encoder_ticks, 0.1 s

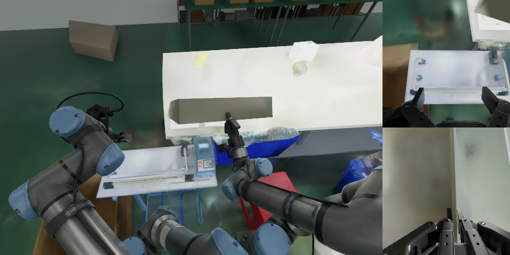R joints -59 -79 -143 -104 -74 83, 516 -188 341, 83 18 53, -50 -19 84, 9. L joints -45 -53 -111 -85 70 39, 369 317 374, 47 0 -88, 2 -100 1, 87. Camera -96 35 940, 67 -4 -74, -8 -100 -2
1378,1145,419,865,1206,2994,9,1537,1447,779,1082,2849,2494,87

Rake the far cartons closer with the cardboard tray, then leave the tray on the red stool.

1398,1173,395,871,1225,2979,0,1537,1447,779,1082,2849,2494,87
